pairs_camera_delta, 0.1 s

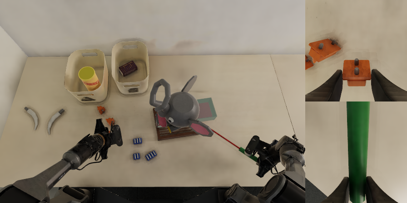R 449 251 817, 6 47 88, 61 -72 34, 18. L -202 151 858, 0 2 100, 16 99 -2, 33. Camera 915, -1 -42 -91

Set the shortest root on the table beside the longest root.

R: position x=+4 y=-1 z=+2 rotation rx=-0.5 ry=+0.1 rz=+0.4 grip=-16 | L: position x=-19 y=-5 z=+1 rotation rx=-7.9 ry=-7.2 rz=+1.1 grip=-7
